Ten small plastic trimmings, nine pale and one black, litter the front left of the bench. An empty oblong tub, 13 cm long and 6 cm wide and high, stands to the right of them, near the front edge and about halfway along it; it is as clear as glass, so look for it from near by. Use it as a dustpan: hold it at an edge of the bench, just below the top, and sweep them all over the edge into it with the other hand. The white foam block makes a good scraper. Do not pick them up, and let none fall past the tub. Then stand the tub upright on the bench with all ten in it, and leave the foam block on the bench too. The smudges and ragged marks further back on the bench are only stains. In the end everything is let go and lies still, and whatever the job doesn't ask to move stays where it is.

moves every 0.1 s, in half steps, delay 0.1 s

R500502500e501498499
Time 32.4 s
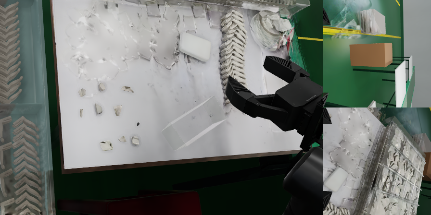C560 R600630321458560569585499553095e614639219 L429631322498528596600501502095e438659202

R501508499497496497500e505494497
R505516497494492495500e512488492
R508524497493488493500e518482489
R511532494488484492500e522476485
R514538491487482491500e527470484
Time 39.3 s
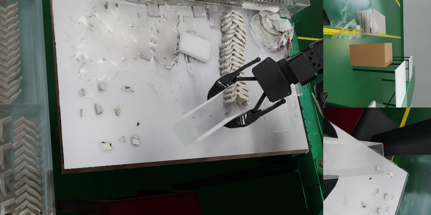C560 R603656305443572460443502582055e627586258 L429631322498528596600501502095e438659202

hold
hold
hold
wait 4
L512496505501504499500e500500506
L548486519503512497500e498500520
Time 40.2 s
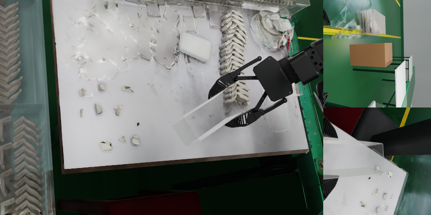C560 R603656305443572460443502582055e627584259 L430630322498528596600501502095e438659203

L598472537505526494500e495498544
L646456547510538492500e493494561
L685444542511548494500e493490577
L717436528510558495500e491482591
L737436503508564500500e488472603
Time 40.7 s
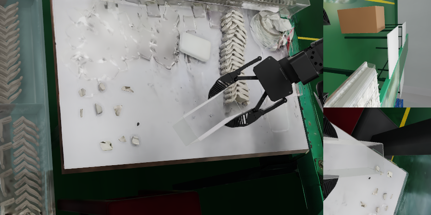C560 R603656305443572460443502582055e627584259 L465621331530521593595496470095e437657216

L744446474507566507500e489462605
L739462443505568512500e489452608
L721486419501568520500e489442605
L690514402499562526500e490434601
L656544393498556533500e488430591
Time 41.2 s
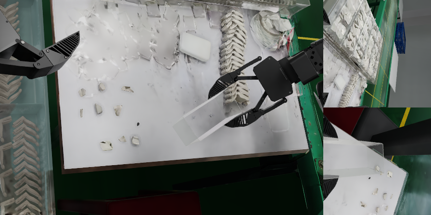C560 R603656305443572460443502582055e627584259 L525612317577524560561503421095e434646242

L618566396495550536500e489426581
L579580407492542539500e490426571
L544586424492532539500e492430560
L517582442495524536500e491436546
L501572460495518530500e491448534
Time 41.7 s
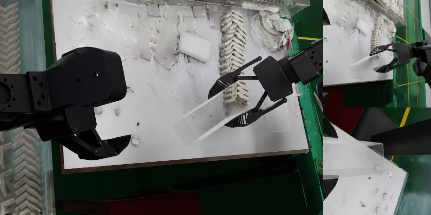C560 R603656305443572460443502582055e627584259 L549631292581553524523509403095e432629260

L493554475496510523500e494460524
L492532488498506514500e495476514
L496512499e497490506
L497504503
hold
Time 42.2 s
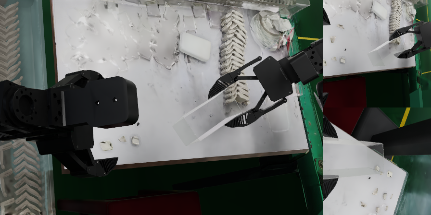C560 R603656305443572460443502582055e627584259 L548640287575564517514509401095e431622265

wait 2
R497500497e504498496
R491500495497504503490e508498488
R482500487493510505490e513498477
R472502483490514505490e519498466
R463502478489514506490e520500459
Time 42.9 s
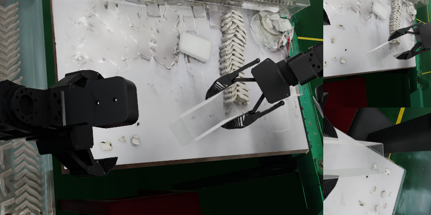C560 R601656303440570461448503585055e629584255 L548640287575564517514509401095e431622265

R453502477489516506490e523504453
R448502477490518505490e524506446
R441498479493516505490e522512442
R438500479495516503490e520516442
R437498484499516499490e517520440
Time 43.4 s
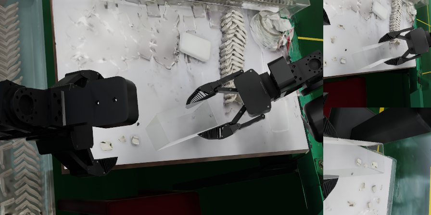C560 R589657298431564466463510592055e634586242 L548640287575564517514509401095e431622265

R440498486503514497490e512524441
R440494492505514497490e510528444
R445494496510514495490e506532449
R450490501511512494490e503530455
R458486505512512495490e501528463
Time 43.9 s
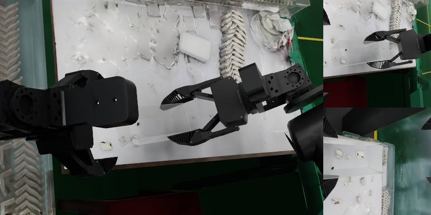C560 R575658297430568479478508597055e637593228 L548640287575564517514509401095e431622265

R468488506512510495490e498524469
R478490504508506497490e499518477
R486492504507504498490e499512489
R494498500e500506494
hold
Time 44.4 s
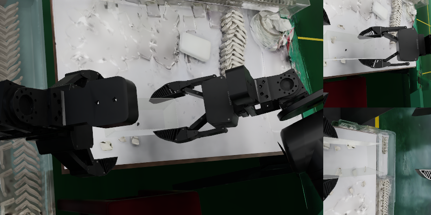C560 R569655298431572489485501599055e637598222 L548640287575564517514509401095e431622265

hold
hold
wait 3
L517512502500498500460
L533524505500498500460
L541528499499500499460e512488511
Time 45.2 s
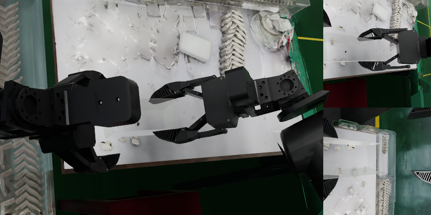C560 R569656298431572489486501599055e637598221 L550642288574565518515510402084e432622265

L534524498499500499460e505480512
L523520504500500500470
L516512501500500500481
L514508499500502500491
L516508501e506488508
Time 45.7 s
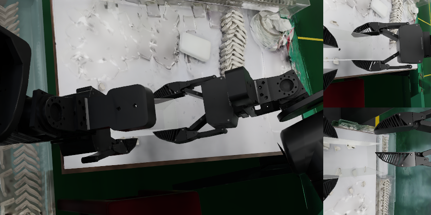C560 R569656298431572489486501599055e637598221 L556647288575564518515509402033e435620267

L516506501e506486508
L514506499
L514506499
L516508501
L513506498
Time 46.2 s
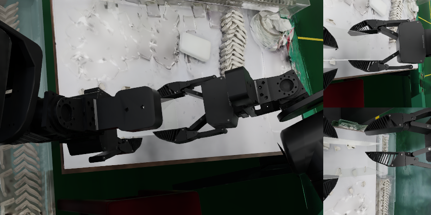C560 R569656298431572489486501599055e637598221 L559649289574564518515510402032e436619268

L508502497e500490506
L505500497e499490504
hold
hold
hold
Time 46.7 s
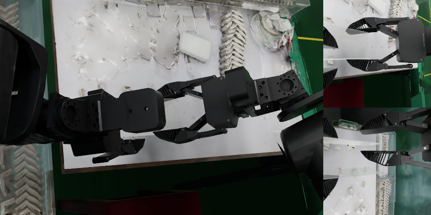C560 R569656298431572489486501599055e637598221 L561650289575564517514510402032e437618269

L500498500500498500469
L501498499500498500469
L503498497499500499478
hold
hold
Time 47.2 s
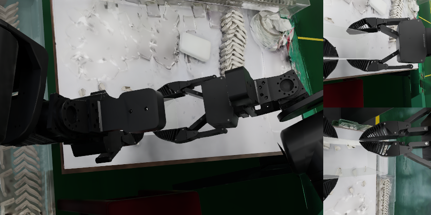C560 R569656298431572490486501599055e637598221 L560650289574564518515509402003e437618269

hold
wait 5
R500498500499500501540
R500498500499500501540
R501500501499500499536
R501500501499500499519
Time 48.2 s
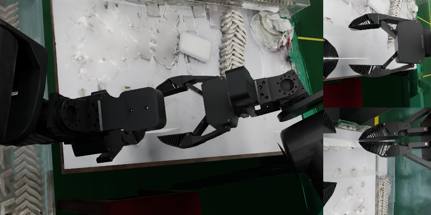C560 R569655298431572489486501599081e637598221 L561649289575564518515509402002e437618269

R501500501500500500506
hold
hold
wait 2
R507490501
R513480501
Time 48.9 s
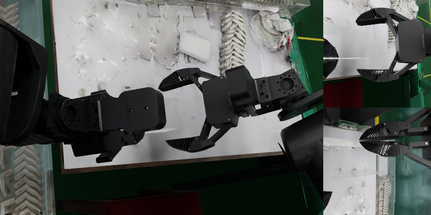C560 R569655298431572489485502599095e637598222 L561649289575564518515509402002e437618269

R516474506
R516474506
R516474506
R517476505
R517476505
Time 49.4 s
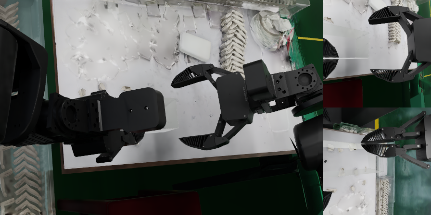C560 R573649298431572488485502599095e637598220 L561649289575564518515509402002e437618269

R517474505
R510482504
R504492504
hold
hold
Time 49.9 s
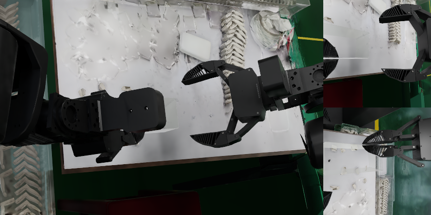C560 R576645299431572489485502599095e637598220 L561649289575564518515509402002e437618269

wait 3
R497498503e500500500
R492496509500504503500e500498503
R484492521500508508500e502494507
R479488532501514511500e501492511
R475486542501518514500e501490514
R473482551499522516500e501488520
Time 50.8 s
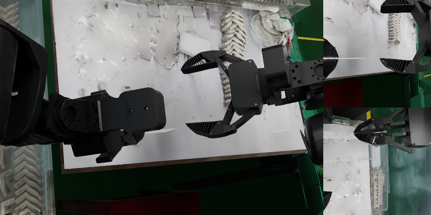C560 R572642305426567495494500600095e637597222 L561649289575564518515509402002e437618269

R473482559498526517500e501486523
R475480569497530519500e500484527
R481484575494534519500e499482528
R486486581492538517500e499480531
R493492585489542515500e498478533
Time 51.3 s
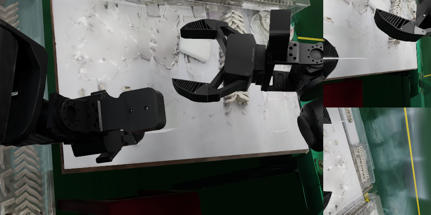C560 R566636323416552516522504598095e637593228 L561649289575564518515509402002e437618269

R503500586486544512500e496476534
R513510584484546509500e496476534
R521520581482548505500e493474534
R528528574479548503500e493474534
R535538563474548499500e492474536
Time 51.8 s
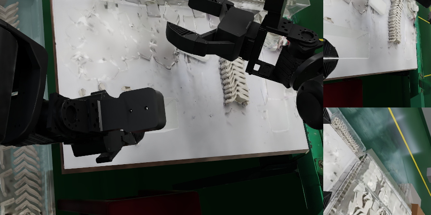C560 R568637346425548545560521577095e636586237 L561649289575564518515509402002e437618269

R544546553473546494500e491474534
R547550540473544492500e489472533
R554552527471544487500e488470532
R553552513470542486500e486470530
R554550500469538483500e486472530
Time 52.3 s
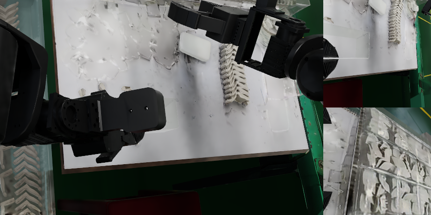C560 R581649357452566558587531537095e633579246 L561649289575564518515509402002e437618269

R553548486468534482500e485472529
R548540479469530480500e483472528
R547534472469528480500e484474526
R544526467471524482500e484476524
R541520464474520482500e485478519
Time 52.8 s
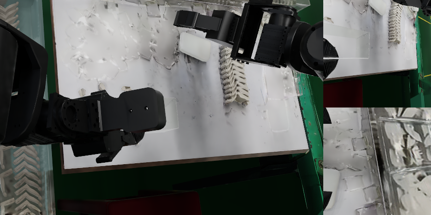C560 R593660352480587545598522501095e629572253 L561649289575564518515509402002e437618269

R535514464476518481500e487480518
R529508464479516484500e487482515
R524504468479512487500e488484513
R520502472484508488500e488488513
R516500479488506489500e492490509
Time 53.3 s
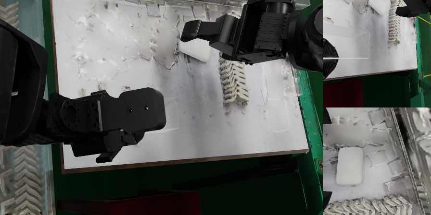C560 R601662343498596528598507484095e626567257 L561649289575564518515509402002e437618269

R512500481490504493500e493492507
R508500491493504496500e496496504
R507502495e499498501
R503502497
R503502497
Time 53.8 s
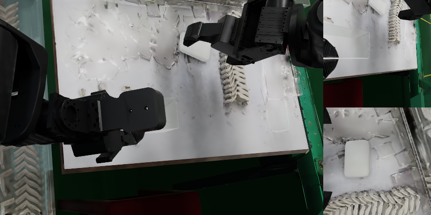C560 R603662340503597522598501480095e624566259 L561649289575564518515509402002e437618268

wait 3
L500508473
L503516446
L505522429
L505522429
L505522429e502520489
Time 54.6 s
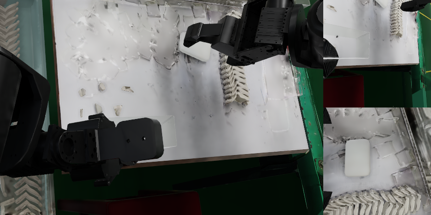C560 R603662339503598522598501480095e624566259 L561652279575564519516510402002e438623266

L505522429e504516490
L504526436
L505528437
L510542453
L514554472
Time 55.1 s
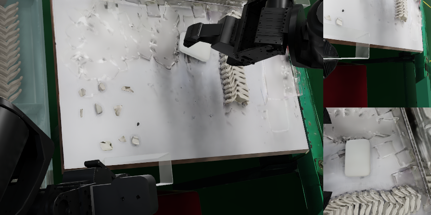C560 R603662339503598522598501480095e624566259 L562659264575564518516510402002e439629262

L512562489
L511566497
L511568499
L510568498
L508564500
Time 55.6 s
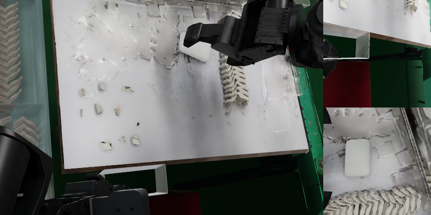C560 R603662339503598522598501480095e624566259 L567674262575563518515510402002e440634259

L508554500
L507540498
L506530503
L503526508
L502524510
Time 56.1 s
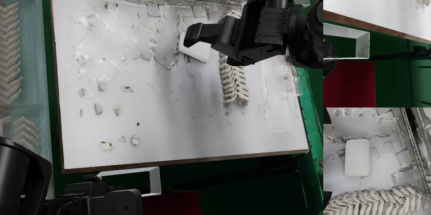C560 R603662339503598522598501480095e624566259 L568684263575564518515509402002e441636257

L502518507
L500510508
L501502511
L498500514
L498498517
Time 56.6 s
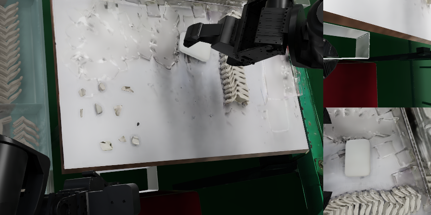C560 R603662339503598522598501480095e624566259 L569687265575564517515509402002e441636257

L498498517
L498500511
L499500507
L497500506
L497500506
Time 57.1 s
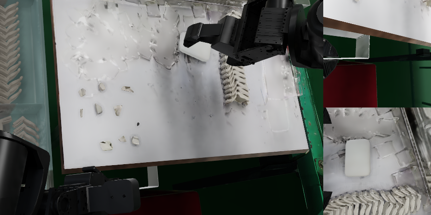C560 R603662339503598522598501480095e624566259 L568687267575564517515509402002e441635257

L499500504
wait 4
R503506503e497500503
R512518508496500499500e485496519
R521532516490500499500e467496543
R524542524487500499500e452500559
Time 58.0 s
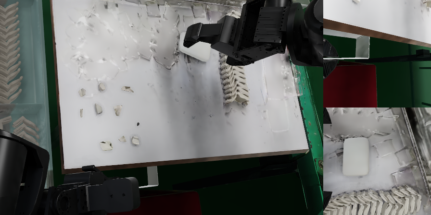C560 R604664341503598520598501481095e622566262 L568687267575564517515509402002e440635257

R517548529489500501500e441508568
R506548529489500501500e437516567
R499546526489498501500e440526561
R490538523493498502500e449528548
R491524516496498502500e466518529
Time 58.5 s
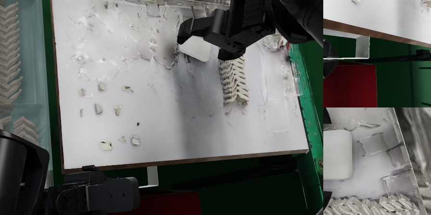C560 R605675347501600510598500482095e608568277 L568687267575564517515509402002e440635257

R496510507e486508512
R501504501
hold
hold
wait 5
R500500500500500500460
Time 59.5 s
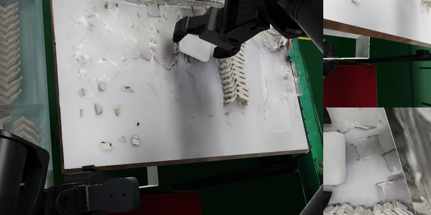C560 R604677349501600508599501483095e604571280 L568687267575564517515509402002e440635257

R500500500500500500460
R500500500500500500460
R500500500500500500460
R500502500500500500460
R500502500500500500460
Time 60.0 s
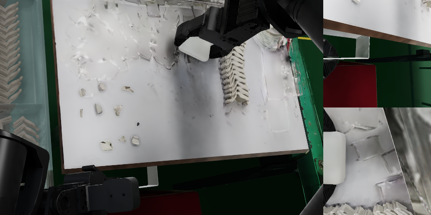C560 R604677349501600509599501483073e605570280 L568687267575564517515509402002e440635257

R500500500500500500460
R500488500
R500476500
R499468501
R499468501
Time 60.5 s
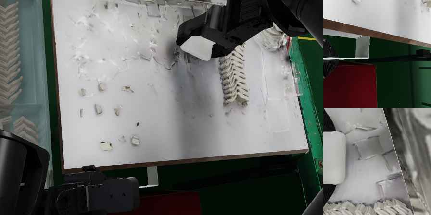C560 R605675349501600508599500483073e605569280 L568687267575564517515509402002e440635257

R499468501
R499468501
R499468501
R500468500
R499478501
